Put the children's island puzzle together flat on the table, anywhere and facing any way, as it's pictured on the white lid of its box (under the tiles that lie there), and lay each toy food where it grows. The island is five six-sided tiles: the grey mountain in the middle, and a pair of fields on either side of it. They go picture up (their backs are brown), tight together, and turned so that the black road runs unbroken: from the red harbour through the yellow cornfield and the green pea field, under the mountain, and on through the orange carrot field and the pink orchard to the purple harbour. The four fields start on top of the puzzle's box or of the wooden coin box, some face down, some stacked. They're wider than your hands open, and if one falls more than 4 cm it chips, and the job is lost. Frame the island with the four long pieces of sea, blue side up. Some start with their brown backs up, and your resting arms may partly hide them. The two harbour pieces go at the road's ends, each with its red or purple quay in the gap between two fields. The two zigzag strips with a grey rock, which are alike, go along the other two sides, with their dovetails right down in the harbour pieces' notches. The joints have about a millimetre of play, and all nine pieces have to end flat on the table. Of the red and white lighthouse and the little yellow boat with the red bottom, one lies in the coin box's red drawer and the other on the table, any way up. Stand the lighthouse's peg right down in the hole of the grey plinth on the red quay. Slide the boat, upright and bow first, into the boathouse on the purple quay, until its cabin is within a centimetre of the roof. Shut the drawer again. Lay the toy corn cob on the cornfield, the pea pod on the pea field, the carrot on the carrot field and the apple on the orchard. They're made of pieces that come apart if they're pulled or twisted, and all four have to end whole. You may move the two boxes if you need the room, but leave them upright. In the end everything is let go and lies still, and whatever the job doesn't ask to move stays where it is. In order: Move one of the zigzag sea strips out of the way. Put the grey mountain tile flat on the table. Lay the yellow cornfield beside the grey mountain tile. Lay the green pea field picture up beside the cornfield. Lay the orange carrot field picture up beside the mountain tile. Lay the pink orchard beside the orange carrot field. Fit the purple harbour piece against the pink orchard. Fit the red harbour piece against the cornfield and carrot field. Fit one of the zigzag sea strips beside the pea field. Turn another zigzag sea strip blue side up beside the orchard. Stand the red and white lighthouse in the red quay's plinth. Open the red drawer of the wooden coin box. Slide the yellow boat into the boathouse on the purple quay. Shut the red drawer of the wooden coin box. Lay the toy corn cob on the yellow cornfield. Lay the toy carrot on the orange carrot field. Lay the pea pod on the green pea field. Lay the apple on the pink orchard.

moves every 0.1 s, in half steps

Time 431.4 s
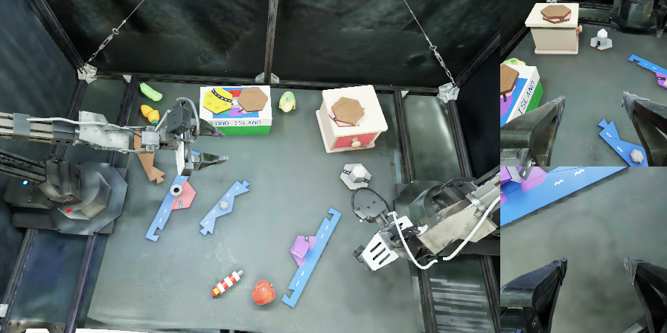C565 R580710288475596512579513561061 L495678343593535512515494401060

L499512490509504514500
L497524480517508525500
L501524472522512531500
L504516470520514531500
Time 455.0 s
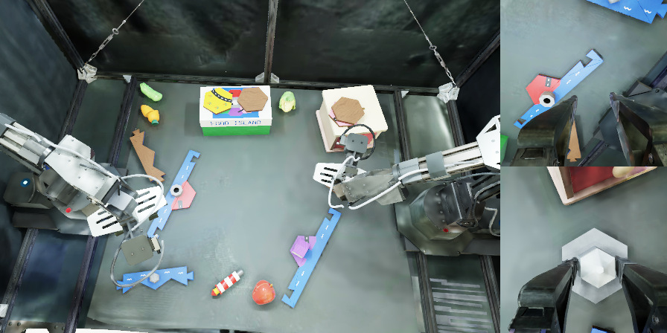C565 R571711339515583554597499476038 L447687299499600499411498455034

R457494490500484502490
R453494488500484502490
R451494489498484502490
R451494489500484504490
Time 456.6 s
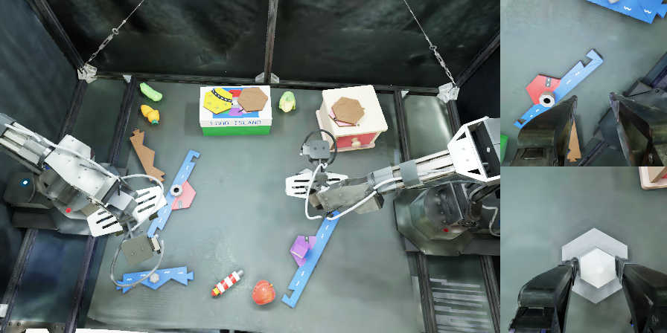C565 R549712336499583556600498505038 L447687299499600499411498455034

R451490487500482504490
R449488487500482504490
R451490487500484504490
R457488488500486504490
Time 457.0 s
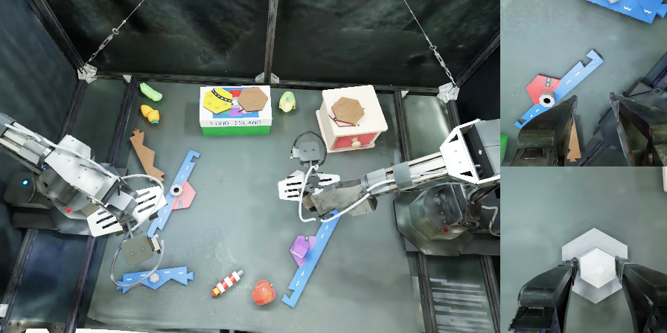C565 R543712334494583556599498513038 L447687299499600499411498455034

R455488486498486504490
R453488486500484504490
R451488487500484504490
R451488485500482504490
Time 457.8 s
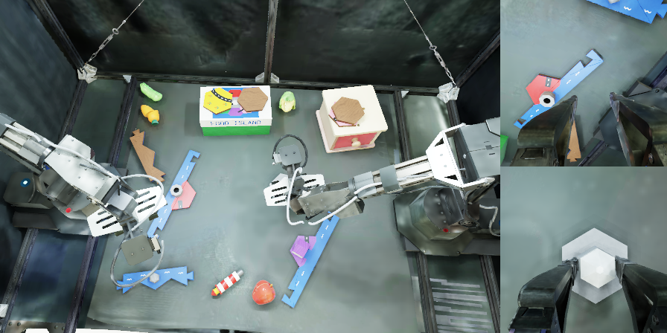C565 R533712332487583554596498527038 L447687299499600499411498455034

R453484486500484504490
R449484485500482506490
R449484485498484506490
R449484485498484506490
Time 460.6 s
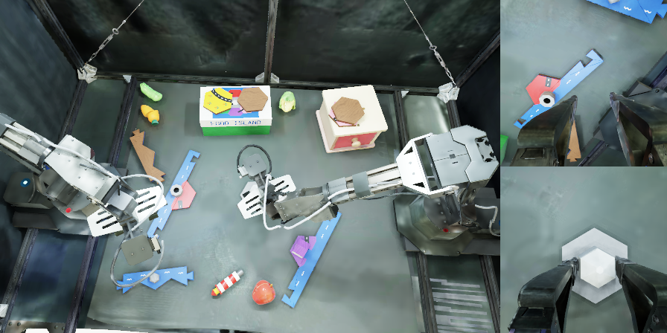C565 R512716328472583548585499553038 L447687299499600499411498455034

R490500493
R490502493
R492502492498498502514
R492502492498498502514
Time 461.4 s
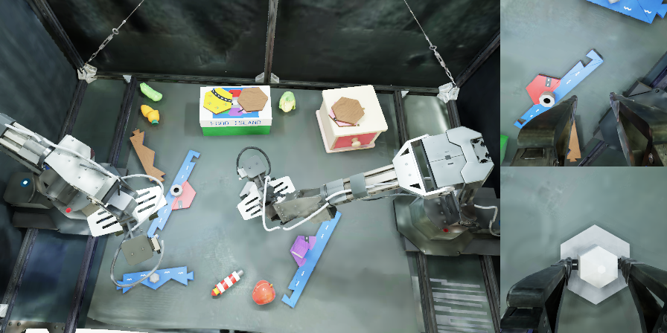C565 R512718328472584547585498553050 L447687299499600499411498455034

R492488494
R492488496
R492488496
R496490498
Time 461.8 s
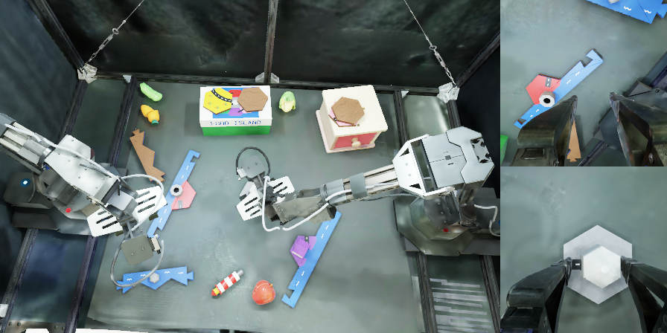C565 R512718328471583547585499553050 L447687299499600499411498455034

R496492498
R498492498
R498496500
hold
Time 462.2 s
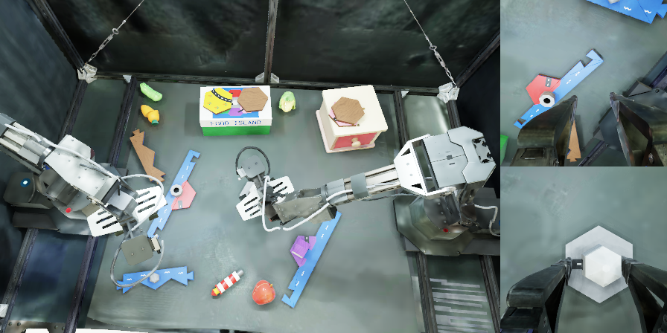C565 R511717327471583547585500553050 L447687299499600499411498455034

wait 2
R504494498
R504490494
R506488492
R507488490
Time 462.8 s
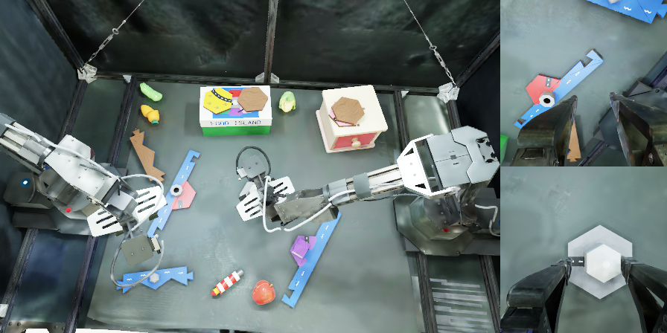C565 R511715326470583547585501553050 L447687299499600499411498455034

R513472483
R521460475
R537452476496506496500
R551452477490512495500
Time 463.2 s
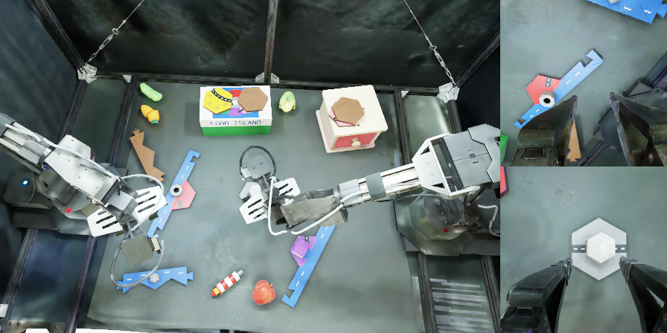C565 R514706322470584546585502552050 L447687299499600499411498455034

R573448486481520491500
R588444489475526489500
R596444493471530489500
R598446495469532488500
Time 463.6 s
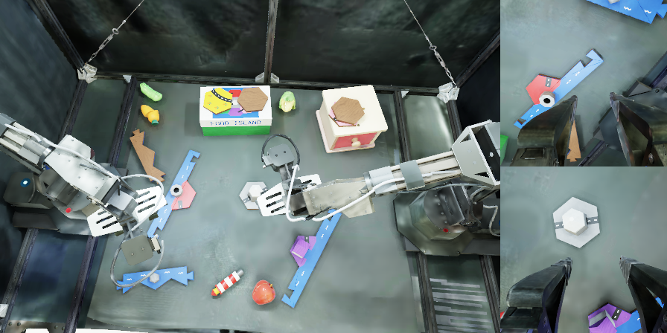C565 R527694318479591536592506539050 L447687299499600499411498455034

R598448499471534487500
R598448499471534487500
R596448497469532488500
R596450497469534486500
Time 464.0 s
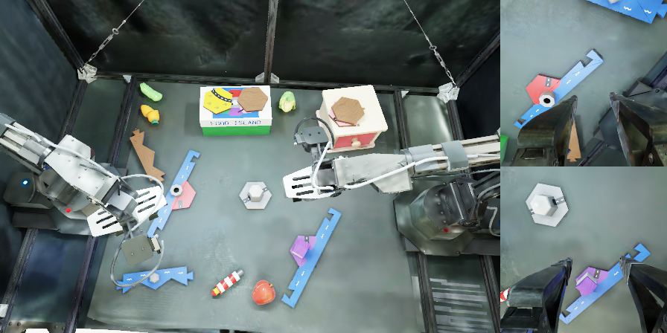C565 R543681316488597522598508519050 L447687299499600499411498455034

R596450495469534486500
R596450493469532486500
R594448493469532488500
R594450493469534486500
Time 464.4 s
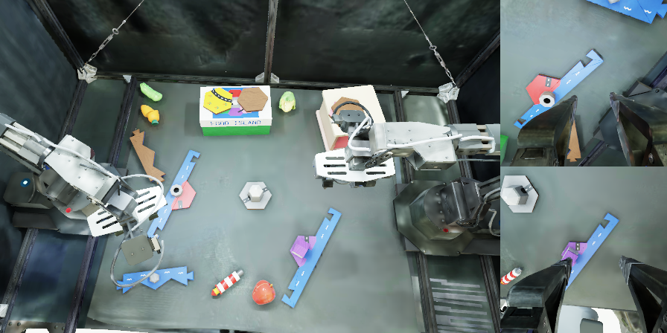C565 R559669314494600506600506501050 L447687299499600499411498455034

R562476497479524487500
R528500501489512489500
R508516500495506490500
R502518502498504492500
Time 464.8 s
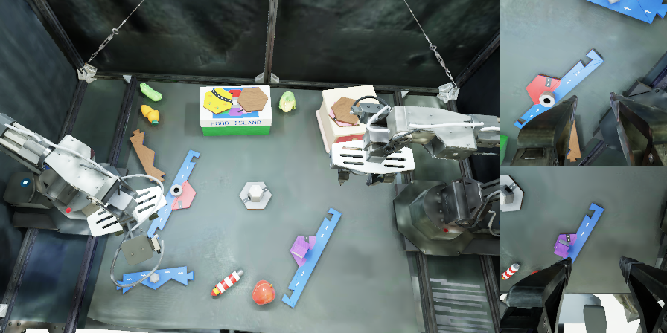C565 R564665314497600500600503494050 L447687299499600499411498455034

R500518502498504492500
R500518502498502492500
R500516502498502494500
R502512502
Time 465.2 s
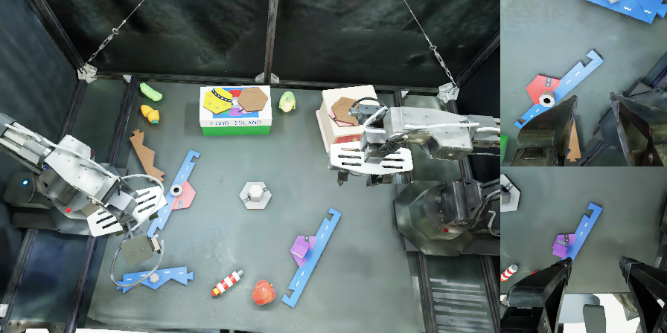C565 R564666314499600499600501493050 L447687299499600499411498455034

R500508502
R500504502
hold
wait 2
L511498527500504500500
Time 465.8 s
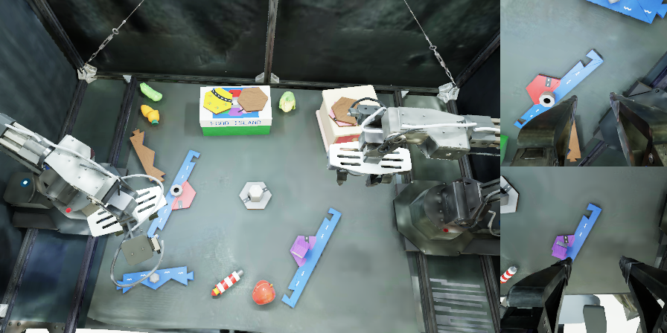C565 R564667314499600499600501493050 L448687299499600499410498456034

L525496553500508498500
L532496574500508498500
L532494578500510498500
L532494576500510498500
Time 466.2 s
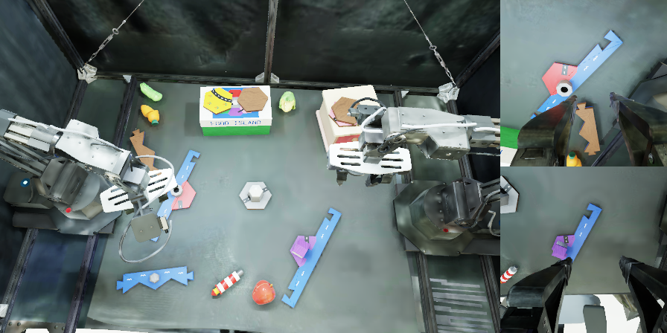C565 R564667314499600499600501493050 L453687311500600499407499462034

L534492576500510500500
L534494576500510500500
L534494576500510500500
L534496576500510500500
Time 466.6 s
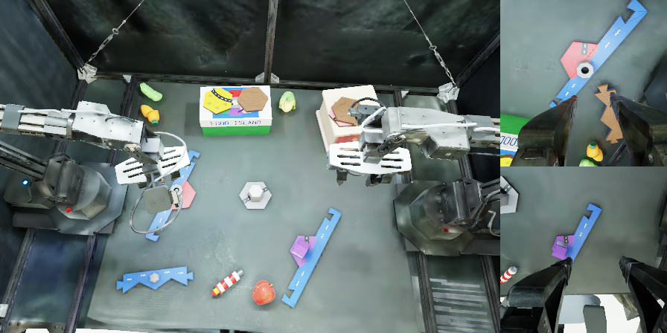C565 R564667314499600499600501493050 L459686325500600499405499469034

L534494576500510500500
L534494576500510500500
L534494576500510500500
L534494578500512500500
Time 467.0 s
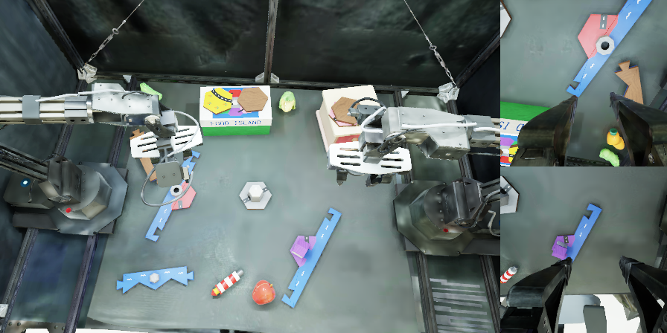C565 R564667314499600499600501493050 L465685338500600499403500477034

L534494578500512498500
L532494578500510498500
L534494578500510500500
L534494576500510500500
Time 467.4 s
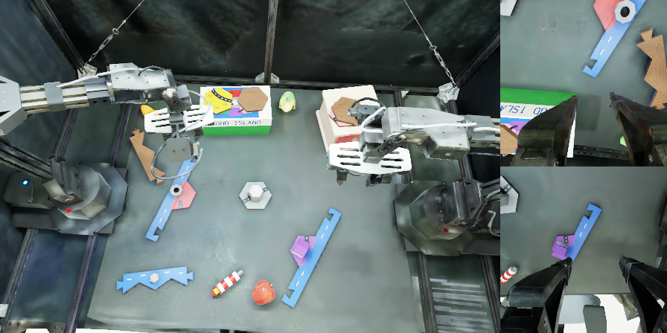C565 R564667314499600499600501493050 L471684352500600499401500484034

L532494576500512500500
L532494576500512500500
L532494578500512500500
L532492578500512498500
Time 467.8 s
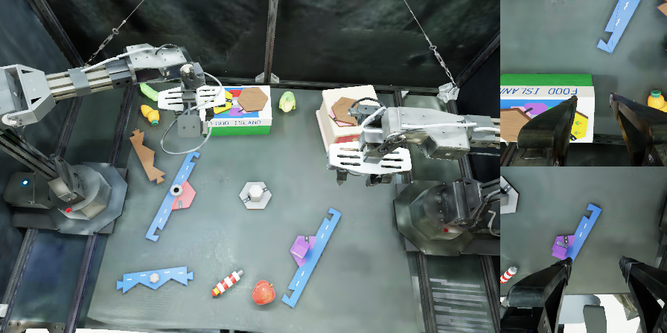C565 R564667314499600499600501493050 L477684365500600500400500493034

L530490579502510498500
L530492577500510498500
L530490571500510500500
L521492549500508500500
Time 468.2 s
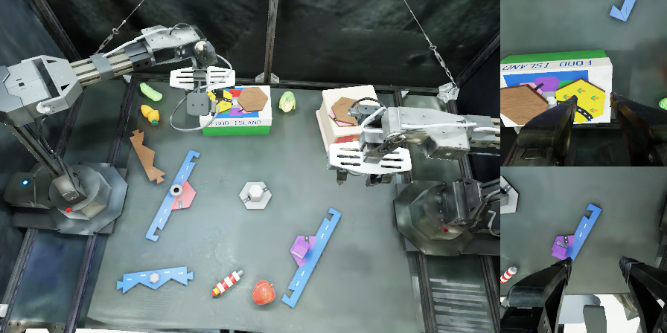C565 R564667314499600499600501493050 L482683378500600500400500499034

L516490539500506498500
L516490537502506498500
L514490537502506498500
L512492531
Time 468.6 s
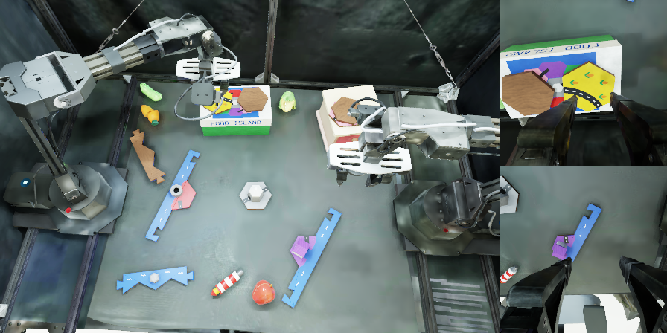C565 R564667314499600499600501493050 L485683384500600500400500503034

L509492526500504500500
L505490520
L505490518
L505490518500502498500
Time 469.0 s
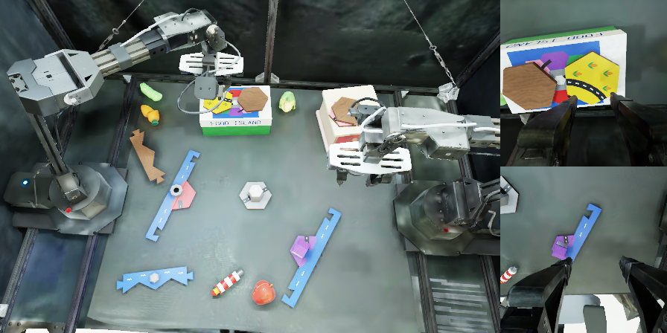C565 R565667314499600499600501493050 L487683388500600500400500505034

L505490518
L505490516500504498500
L503490510
L500490504
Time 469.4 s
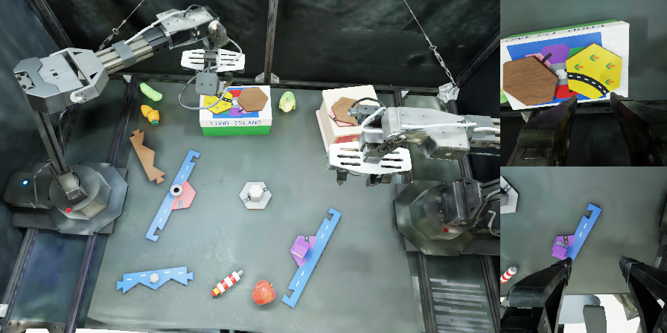C565 R565667314499600499600501493050 L488683390500600500400500506034

L500490500
L500490500
L500490500
L500490500
L498492500
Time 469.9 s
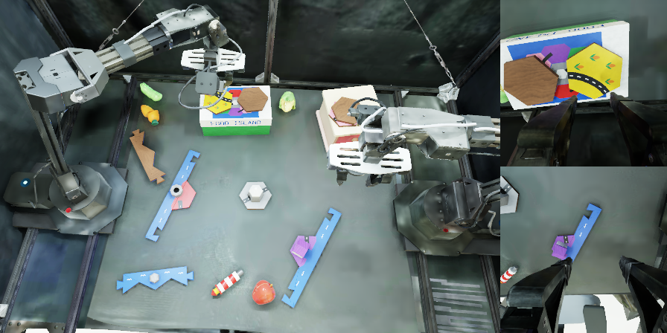C565 R565667314499600499600501493050 L488682390500600499400500507034

L498492500
L500492500
L500494500
L500494500
L500494500
L500494500
L500494500
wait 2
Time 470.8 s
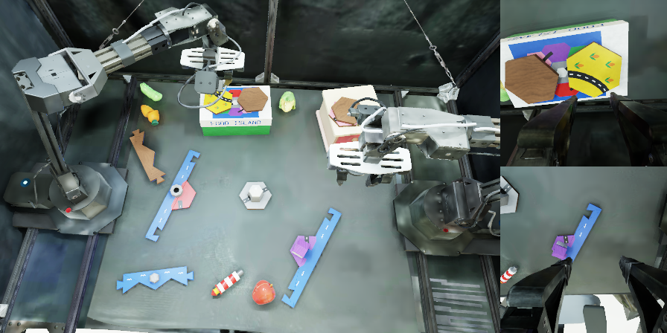C565 R565667314499600499600501493050 L488682390500600500400500507034

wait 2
L501520522
L500540546
L498542544
L496550544500498504500
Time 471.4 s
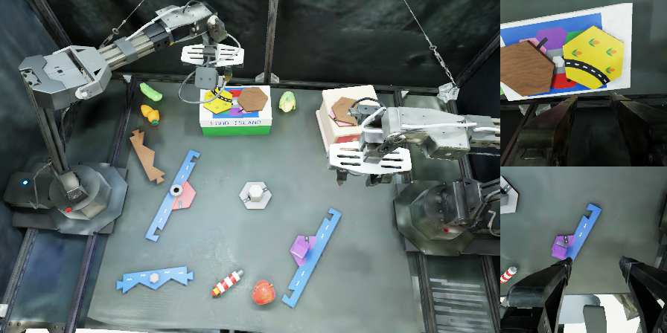C565 R565667314499600499600501493050 L487685396501600501400501507034

L500550542
L500552542
L500540530
L497540520
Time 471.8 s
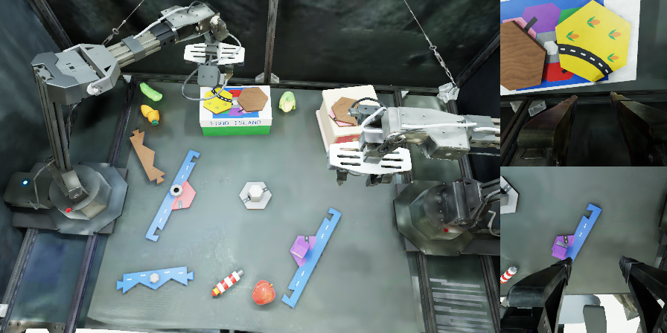C565 R565667314499600499600501493050 L488690402501600501400501507034

L499540512
L500542508
L496540504
L494540502496500506500
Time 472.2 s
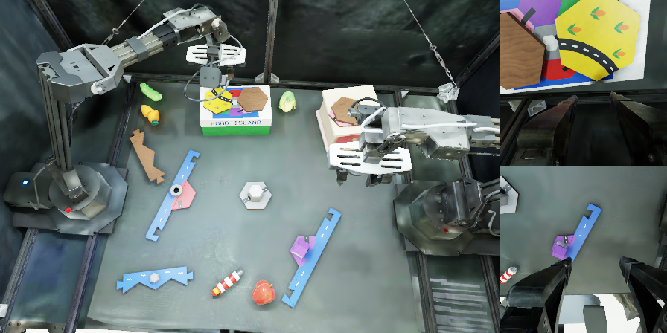C565 R565667314499600499600501493050 L489693404502600502400502507034

L492538500496500506500
L492538498496500506500
L492534498
L492534496
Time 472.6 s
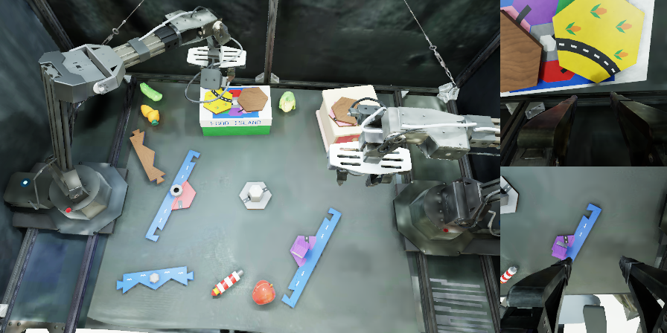C565 R565667314499600499600501493050 L489695405502600503400502507034

L492536496496500504500
L492532494496500504500
L492528494496500504500
L492524494496500504500
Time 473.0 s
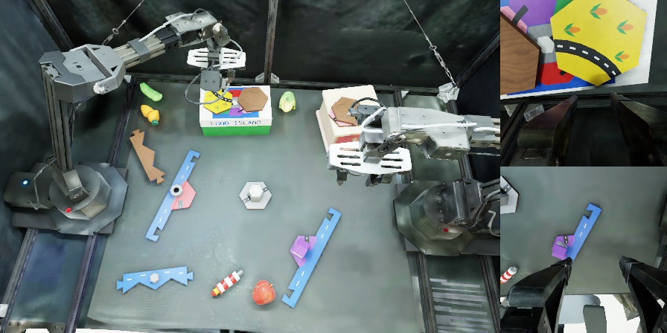C565 R565667314499600499600501493050 L489696405502600503400502507034

L492524496496500504500
L492522496496500504500
L492522496496500504500
L494518496
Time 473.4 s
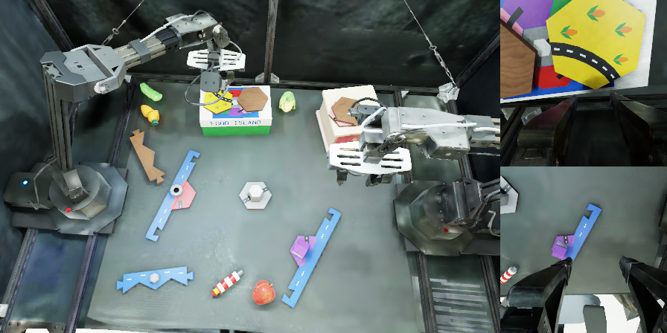C565 R565667314499600499600501493050 L488698405501600502400501507034

L496510498
L498506498
L500504498
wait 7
L500500496
L499498490
L499496486
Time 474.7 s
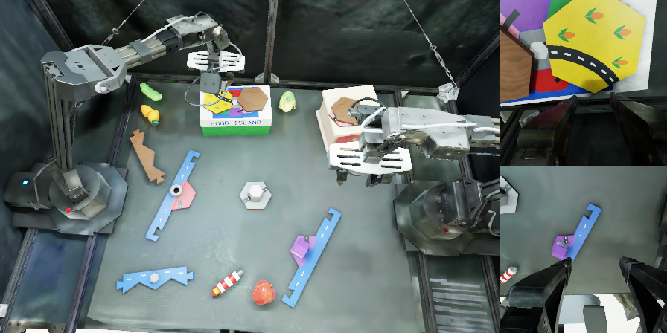C565 R565667314499600499600501493050 L488699404500600501400500507034

L499494480
L498494468
L504496456
L507494448
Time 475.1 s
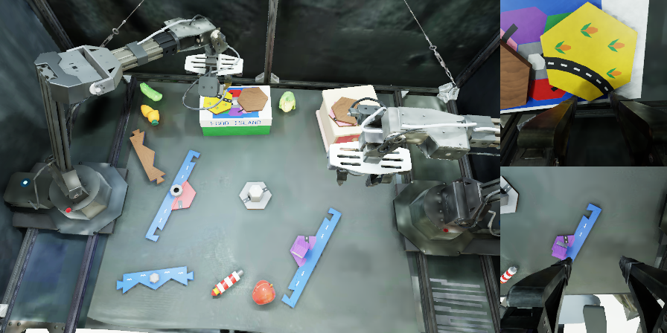C565 R565667314499600499600501493050 L486699401500600502400500506034

L509494447
L510494455
L512494461
L510494465
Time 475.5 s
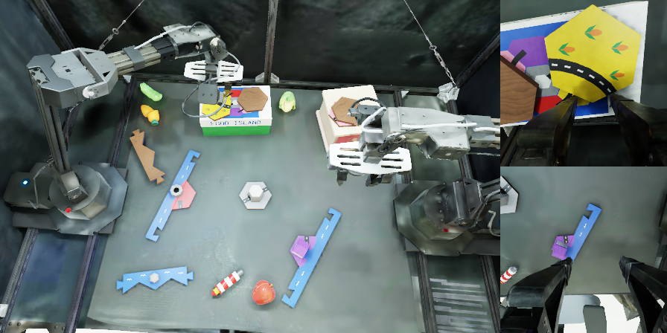C565 R565667314499600499600501493050 L486699396499600501400499506034

L510494467
L512494465
L510494467
L510494469
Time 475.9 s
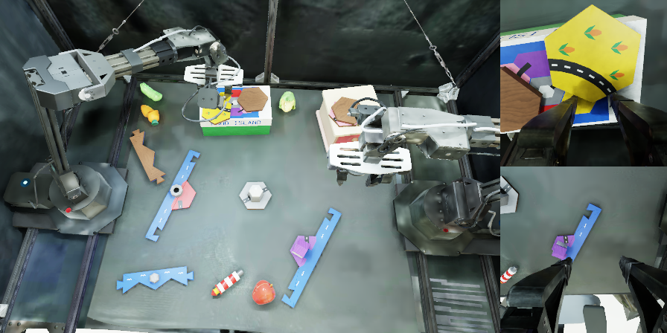C565 R565667314499600499600501493050 L486699393500600501400499507034

L511494471
L511494477
L511494481
L509494483
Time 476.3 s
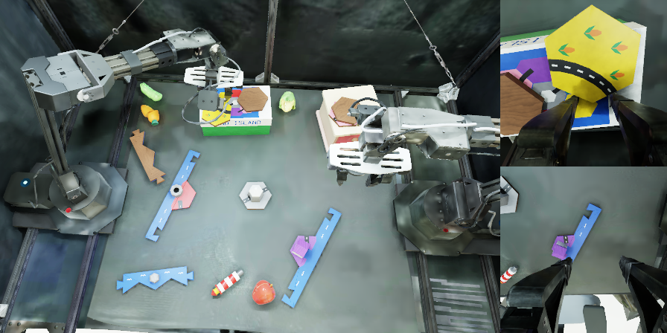C565 R565667314499600499600501493050 L487699391500600501400499507034

L509494483
L509496483
L509494483
L507494488
L506494494
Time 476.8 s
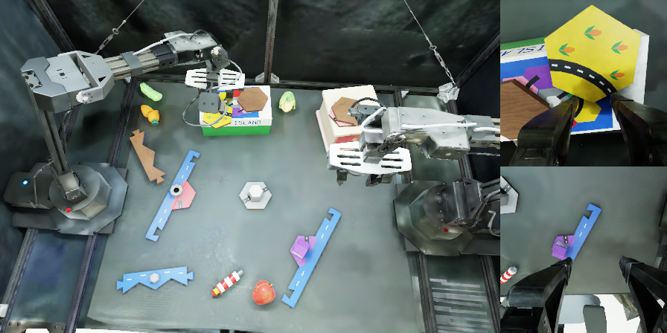C565 R565667314499600499600501493050 L488699389500600501400500508034

L502494500
L500494504
L498494506
L498494504
L498494504
L498498504
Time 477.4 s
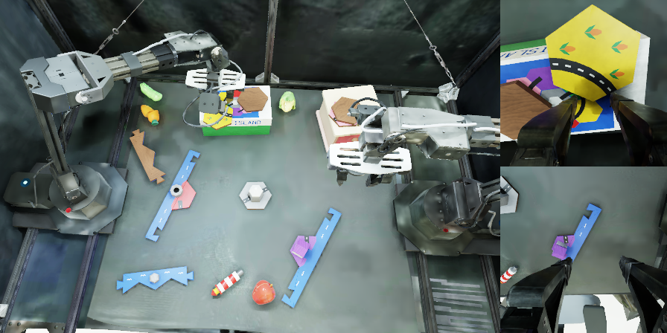C565 R565667314499600499600501493050 L488698389500600501400500508034

hold
hold
R524476499500498500500
R548452497500496500500
R566432495500494500500
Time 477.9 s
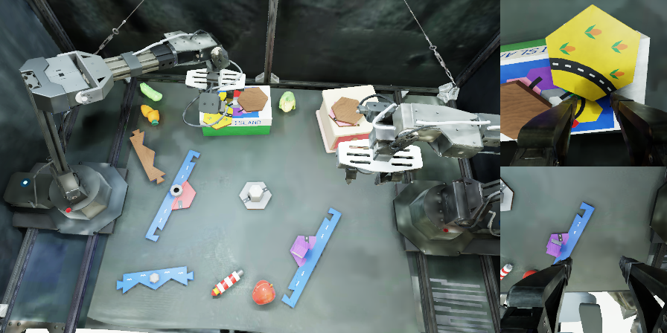C565 R570663314500600499600500494050 L488698389500600501400500508034

R568426496500494500500
R542448498
R516474499
R500490500
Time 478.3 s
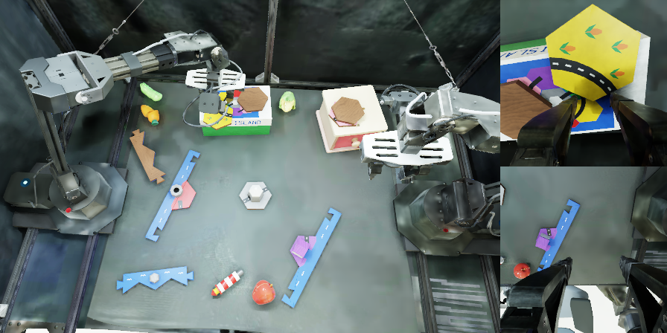C565 R577656313501600499600499496050 L488698389500600501400500508034

R498494500
R498494500
R496494500
R496496502
R498498500
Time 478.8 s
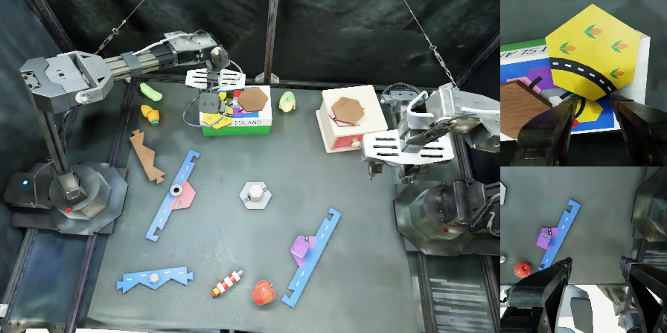C565 R577655313500600499600500496050 L488698389500600501400500508034

hold
L500498504
L500500508
L501498510
L503498512
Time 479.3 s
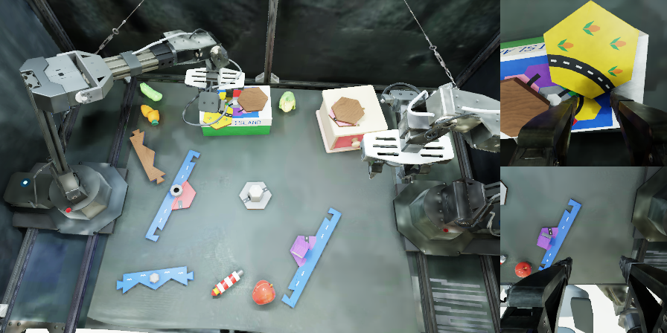C565 R577655314500600499600500496050 L488698390500600501400500507034

L505494510
L502490508
L504488504
L502486504
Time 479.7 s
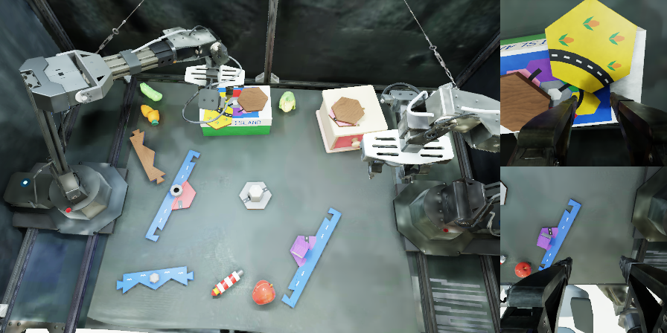C565 R577655314500600499600500496050 L488696390500600501400500507034

L504466506504504502500
L504446506510508503500
L508414504522516505500
L514390501532522506500
